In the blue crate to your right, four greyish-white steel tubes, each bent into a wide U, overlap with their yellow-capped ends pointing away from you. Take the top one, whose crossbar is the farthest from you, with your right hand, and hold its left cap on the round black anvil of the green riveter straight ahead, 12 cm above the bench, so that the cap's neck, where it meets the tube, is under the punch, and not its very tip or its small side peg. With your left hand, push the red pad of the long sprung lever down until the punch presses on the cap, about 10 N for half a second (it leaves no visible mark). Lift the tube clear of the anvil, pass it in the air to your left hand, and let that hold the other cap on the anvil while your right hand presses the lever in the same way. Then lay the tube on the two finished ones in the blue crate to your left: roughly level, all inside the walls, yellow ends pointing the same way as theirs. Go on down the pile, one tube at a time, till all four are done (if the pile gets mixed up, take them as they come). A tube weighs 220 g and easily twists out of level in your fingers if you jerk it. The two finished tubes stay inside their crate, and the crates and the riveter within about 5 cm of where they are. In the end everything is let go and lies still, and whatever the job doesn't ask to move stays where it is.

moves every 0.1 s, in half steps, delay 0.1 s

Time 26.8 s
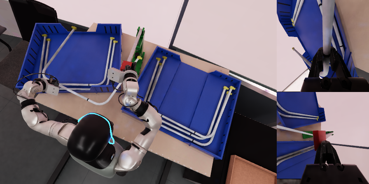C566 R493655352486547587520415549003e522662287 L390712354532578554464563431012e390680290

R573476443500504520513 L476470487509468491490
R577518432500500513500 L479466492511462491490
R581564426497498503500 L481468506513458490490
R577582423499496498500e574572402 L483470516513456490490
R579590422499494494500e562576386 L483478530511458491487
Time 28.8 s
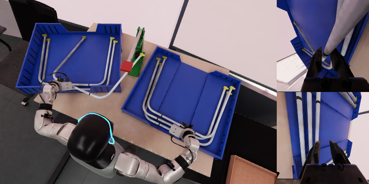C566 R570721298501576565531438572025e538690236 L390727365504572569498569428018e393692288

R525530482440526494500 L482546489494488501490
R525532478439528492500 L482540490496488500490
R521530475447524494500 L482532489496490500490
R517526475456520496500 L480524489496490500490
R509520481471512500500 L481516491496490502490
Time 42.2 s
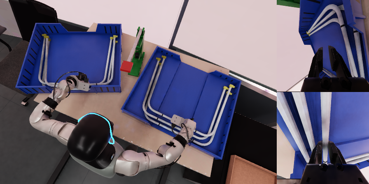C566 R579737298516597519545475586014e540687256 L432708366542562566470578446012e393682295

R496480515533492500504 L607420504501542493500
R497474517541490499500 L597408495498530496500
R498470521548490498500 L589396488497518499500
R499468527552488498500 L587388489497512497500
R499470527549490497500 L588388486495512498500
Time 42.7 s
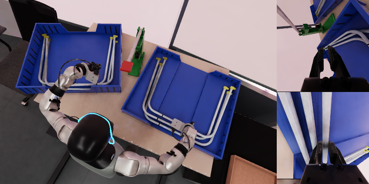C566 R579736297515590540542457580014e540689246 L458683368563555555459584463010e403676310

R497472523545490497500 L587390489494510501500
R499474518532494498490 L582400491495512502500
R500476515522496499490 L580408492497512503500
R501480513513498499490 L570438484502522504490
R501484508508498499490 L563462474508532503490
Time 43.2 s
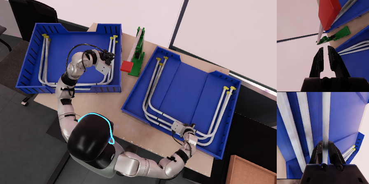C566 R578733300513579560538440571013e539690242 L479656364571552547456585472005e421666321

R499474507508498499490 L553494463514544502500e514488502
R494464507508498499490 L552508450518554501500e503500501
R485442511508500499490 L544512451515550500500
R477424517511500499490 L537510457512542497500
R464404527514498498490 L525504473507526497500
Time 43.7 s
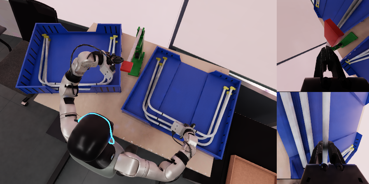C566 R577729299513579559537440571013e539688238 L489655356582550529449586497000e426664322

R451396533516496497490 L514500483503514497500
R441402525514494498490e502462466 L508494490498506496500
R435410516513492499490e499462465 L507494492
R433434493511490499490 L506494493
R433450478512490501490 L506494493
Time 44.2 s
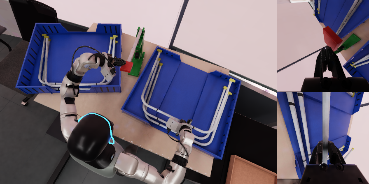C566 R566713300512577562534438571013e539682230 L490656354584549524449586503000e426665322

R441460463510490498490 L505494496
R449460461514490496490 L503494497
R462468469514492496490 L502496499
R474472477513494494490
R488476492511498495490
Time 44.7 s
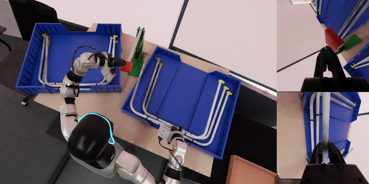C566 R553710291506576564530437572013e533683219 L491656354585548523450587502000e426664322

R497486497507500497490
R503490501
R504494500
R504494500
R504494500
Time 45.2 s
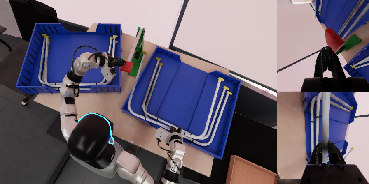C566 R551708290506575566528435571013e532683217 L491656354585548523450587502000e426664322

R504494500
R503496501
hold
hold
hold
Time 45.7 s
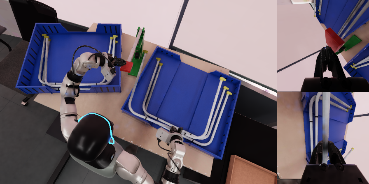C566 R552707290507574567528434570013e532684217 L491656354585548523450587502000e426664322

hold
R503502501
R503506501
R495510504500498500490
R486512508
R468508512
R456506514
R449506514 L502504499
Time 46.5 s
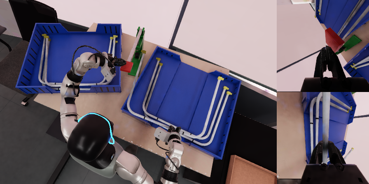C566 R549709291507574567528434570013e532684217 L491656354585548523450587502000e426665322

R450508512 L502508499
R460512509 L503532497
R470516507 L501554497499502498500
R485518505 L499576492
R492516501 L497586488
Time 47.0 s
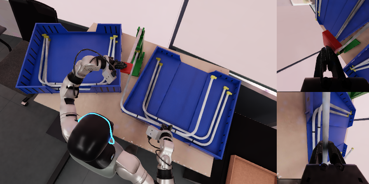C566 R540711293506574567528434570013e532685217 L492662353585548521451587502000e424669322

R496512502 L498594490
R498506501 L499592494
R498504501 L499582498
L499574503
L498562505
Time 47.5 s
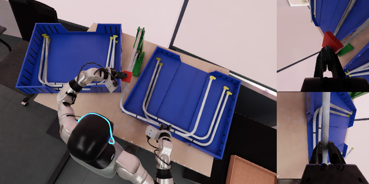C566 R540712294506573568528434569013e531685217 L492682351586547521452588502000e418679319

L498556505
L496546506
L494550505498498510500
L491548504495498513500
L488546503493496514500
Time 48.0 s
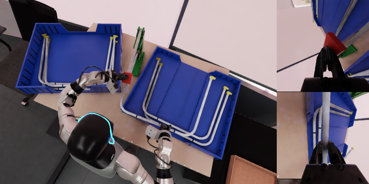C566 R540712294507574567528434569013e532685217 L493685352589540521458591506000e417682318

L486546502494496516500
L486546502494496516500
L486546502494496516500
L486546504494496516500
L486546504494496516500
L486546502494496516500
L486546502494496516500
L486546502494496516500
L486534502494496516500
L486520502494496516500
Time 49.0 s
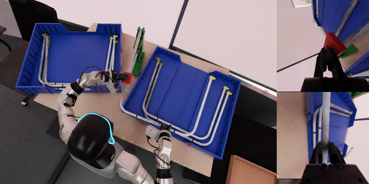C566 R540712294507574567528434570013e532685218 L494685352589540521458591506000e418682319

R499500498 L484482503494496516500
R499498498 L483446501493496514500
R496494500 L489402505496496506500
R496490502 L493378508496496502500
R486486504 L487382515501498502500
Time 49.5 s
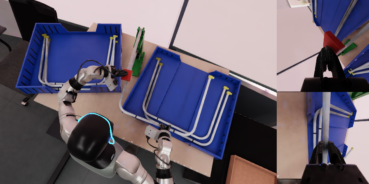C566 R539712294506574567527434570013e532685218 L493673351586547521451587506000e420675321

R477484508 L483396516503504503500
R475486522502498499490 L472426521516514506514
R480490533503496501490 L462450524526520508513
R492498550504496500490 L458494532530518513519
R503502560507498501490 L459526536531514515510
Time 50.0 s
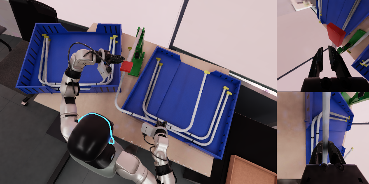C566 R534708299504573568524433570013e535684223 L488651355587545520451585521015e428661322

R513508567 L465572549522502519509
R516512570503502501490 L472596554513492518505
R514512570 L476612559506484519507
R513514571500506500490 L477614561506478519505
R503510573500510500490 L477602556506476517507
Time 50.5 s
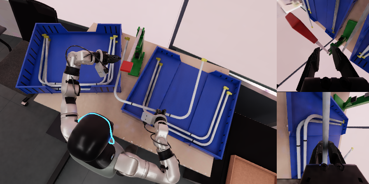C566 R534708315501569572521429567013e540684239 L482668366580553527440575528029e428663322

R496508574499512498490 L476590553504472514505
R484502580498516496490 L474562540497466508500
R478498587498520496490 L473542528491462504500
R472496594500522496490 L475514512486458498500
R472494598499524494490 L473500503482454495500
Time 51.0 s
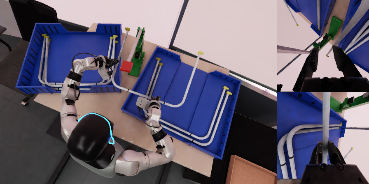C566 R527708334504570572526430566013e538688261 L476687375566562542428569509035e424674322

R475492595499524494490 L472494497481452493500
R480488591501524493490 L471494498481452493500
R489488573502522495490 L471496498481456493500
R498484563504518494490 L469498499482458495500
R505480544506512493490 L475500498487466495500
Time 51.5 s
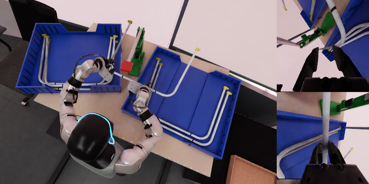C566 R517709352513572568534432565013e525686282 L470688375551568553433570474035e420679320

R505478531508508494490 L482500499490476498500
R506478517508504494490 L489498501497486499500
R501476513507502497490 L493498503500492500500
R501474513509500496490 L496496502
R501474513509500496490 L495500502
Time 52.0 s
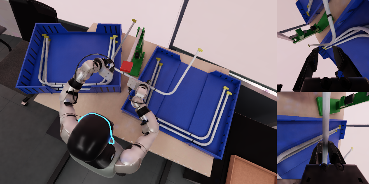C566 R518710356517572567536432564013e521685285 L468688374545571555438569462035e420680320

R501474511509500496490 L495498502
R501474511507502497490 L495500502
R501480508505502498490 L496498502
R502486505
R503494501
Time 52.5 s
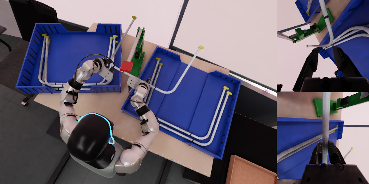C566 R517707357518570569535430562013e521684286 L468688374544571555438569462035e420680320

R501496502
hold
hold
hold
hold
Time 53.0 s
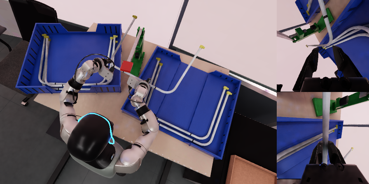C566 R518707357519570569535430562013e521684286 L467688374544570556439569462035e420680320

L507510506497496497500
L516520510495494494500
L532538512490484487500
L542550510485476482500
L538552496482470480500
L529546487481468478500
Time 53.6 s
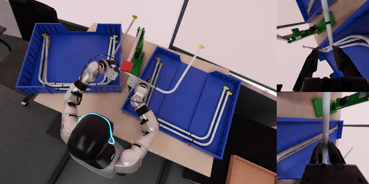C566 R518707357519570569535430562013e521684286 L473695376545571555449570450035e425684321

L530540493488476483500
L536540506493484490500
L541542517498492496500
L546540519
L543528513
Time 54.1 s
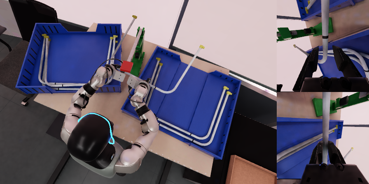C566 R518707357519570569535430562013e521684286 L481705376544571555465570438035e432689320

L539522504
L529512500
L520504500
L511498499503502501465
L510498498503502501465
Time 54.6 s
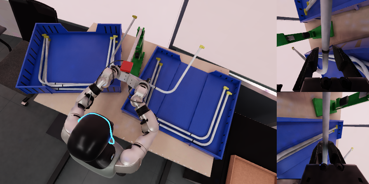C566 R518707357519570569535430562013e521684286 L486709377543571555465570437028e437690320

L510496498503504501480
L509498496501504502489
L511498495501504502489
L509498496500502500489
L507498497
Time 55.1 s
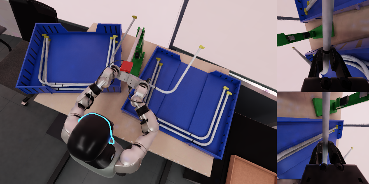C566 R518707357519570569535430562013e521684286 L486709377543571556465570438012e437689320

L507498497
R500500500502498499517 L505498498
R498500501502498499517 L505500498
R497502499500498500512 L505498498
R502508495 L501496502
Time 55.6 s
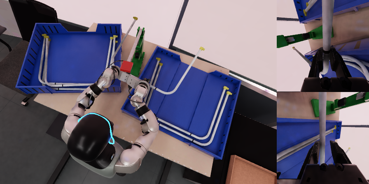C566 R518706358519568571534428561028e521684286 L487710377543572555464569437012e438689320

R502508495 L499496503
R502506495 L499496503
R503506497 L497496503
R499498489 L497496503
R498490481 L497496503
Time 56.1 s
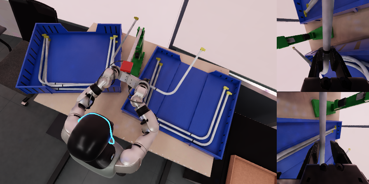C566 R517706357518569570534428561028e522683285 L487709376543572555463569438012e438689320

R493468461 L495498502
R488452444500498500500 L495498502
R494430430507486501500 L480498496
R502420422513476500500 L467498491
R499404441521468502500 L443496482501496502490
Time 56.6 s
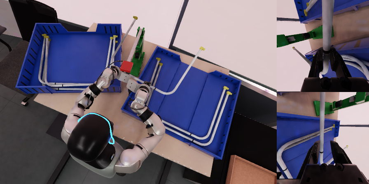C566 R519696347517567572531427561028e528679281 L485709376543571555464570438012e435690319

R485396463522460505500 L431492474
R459384501519464509480 L408490467498496501490
R442376527517472508480 L395488462497496499490
R429374548513482509488 L385484460499494498490
R434386552507488510500 L384482458499496498490
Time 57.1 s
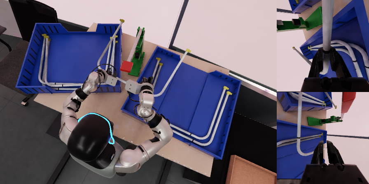C566 R511668344496553585519417553007e533671277 L464710370538574556465567435012e418693314

R434416548502490510494e442428542 L388480461501496497490e405478440
R435444541501492506500e444442532 L391480464501496497490e414472436
R439486526498494501500 L397478468501496497490
R444510517497494499500 L401476470502496495490
R464518508 L400474473503494497490
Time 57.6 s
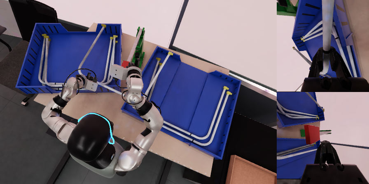C566 R495652353486548587516415550000e521658286 L438710361534576555466565431012e398690300

R477514504499500498500 L398474474505494498490
R493506503 L400474469504492500490
R496504502 L402480459502492499490
L415482458502492499490
L426486459501494502490
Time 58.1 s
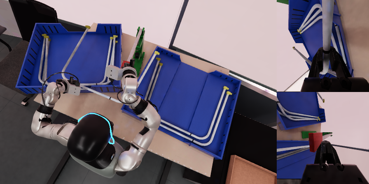C566 R491654353486549586514415550000e519658288 L417707353533575557470566431012e391689285

L447490465501494502490
L463494466
L479498479e491486476
L488500488e492484486
L493502494
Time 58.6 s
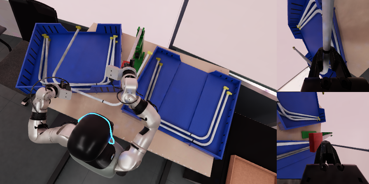C566 R491654353486549586514415550000e519658288 L409705347531574559471567431013e390690278

L494502496
L491504495
L491504495
L494504496
L495502498
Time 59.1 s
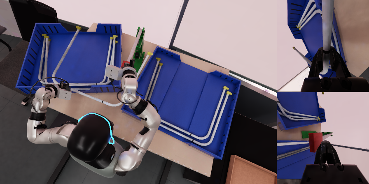C566 R491654353486549586515415551000e519658288 L409705346531575559472567431013e389689277

hold
hold
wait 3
L502504499
L504508498
L500514500500498500490
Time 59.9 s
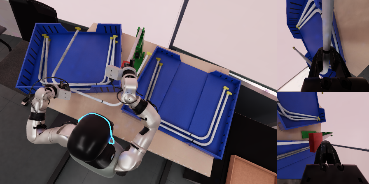C566 R491654353486549586515415551000e519658288 L408705346531575559472566430013e389689277

L496518500500496500490
L477518504
L464514508
L450510512
L445504514
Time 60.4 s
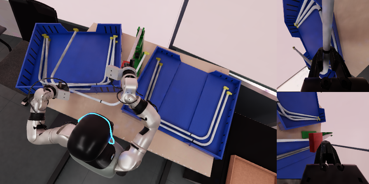C566 R491654353486549586515415551000e519659288 L404708347530575559474566429013e389689277

R500508500 L449504512
R501516502 L457506511
R502542499499500503500 L471510509
R501562497 L478514505
R499580494 L490516502
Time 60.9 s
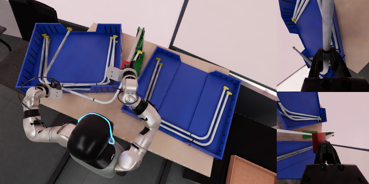C566 R491659354486549586516416551000e520662288 L394710349529575560474566430013e389687279

R499592489 L498512501
R499598489 L503508501
R499596492 L502506499
R499586498 L502506499
R498574501 L502506499
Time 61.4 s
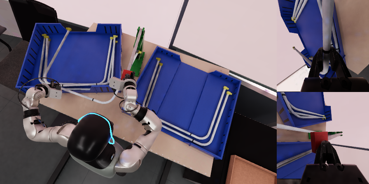C566 R491680352486549586517416551000e523676286 L393711350530574560474567430013e389687280

R497558503 L502506499
R499548503 L501504497
R499546498 L501504497
R498548495489500501500 L501504497
R499548492486500502500
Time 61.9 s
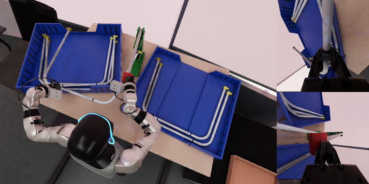C566 R491685354486542590516411543000e523683285 L393711350530574560474567430013e389687280

R500546491483500501500
R499546489483500501500
R499546489481500502500
R499546489481500502500
R499546489481500502500
R499546489481500502500
R501546488481500502500
R501546488481500502500
R499546489481500502500
R499532487481500502500
R499518487481500502500
R497484484481498502500 L500498500
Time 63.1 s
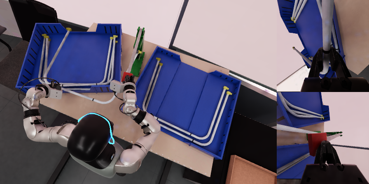C566 R491685354487542590516411543000e522682285 L393712350529575560474567430012e389687280

R498446486486498502500 L500496500
R501402493495500502500 L496490502
R505380498 L494486501
R515376493494504507500 L485482500502496499490
R522378490494504511500 L476478500504494498490
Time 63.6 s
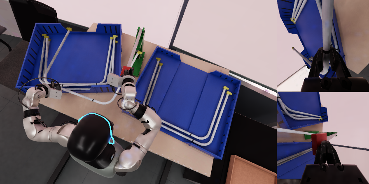C566 R490665353487546588515413548000e522668287 L393711349530575559473566430012e389687280

R541404475496506520517 L469476499503490497490
R559428460498508525517 L466476498503486497490
R575480442500508520513 L470478503505480496490
R578522429500504513500 L474476505506474495490
R581572421497498503500 L482478515510470493490
